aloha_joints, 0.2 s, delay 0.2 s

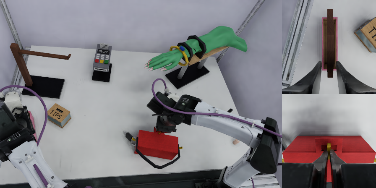R joints 51 98 78 -60 22 62, 236 -65 107, 40 -9 -91, -23 -97 0, 6. L joints 38 59 39 -20 17 13, 253 455 128, 74 22 -63, 29 -96 0, 27. Camera -118 200 859, 56 -21 -80, -11 -98 18
[0.661, 1.036, 0.673, -0.352, 0.293, 0.225, 0.30, 0.887, 1.704, 1.365, -1.053, 0.376, 1.087, 0.06]

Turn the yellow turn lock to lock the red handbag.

[0.660, 1.036, 0.671, -0.349, 0.293, 0.223, 0.00, 0.888, 1.702, 1.361, -1.049, 0.382, 1.085, 0.46]
